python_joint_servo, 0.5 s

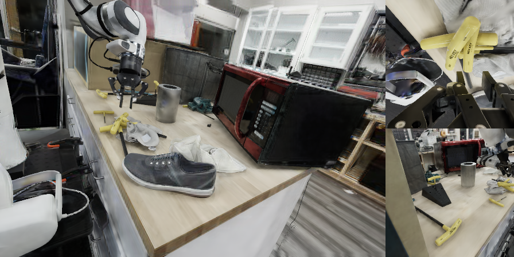R joints 8 -9 4 -147 -28 113 143, 350 -32 101, -24 -50 -83, 90 -43 -1, 29. Camera 129 -654 313, 61 70 -38, 79 -59 19
arm.servo_j([0.135, -0.154, 0.072, -2.567, -0.496, 1.964, 2.494])
arm.gripper.move(0.029)

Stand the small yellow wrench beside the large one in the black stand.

arm.servo_j([0.114, -0.136, 0.064, -2.595, -0.521, 2.008, 2.498])
arm.gripper.move(0.028)
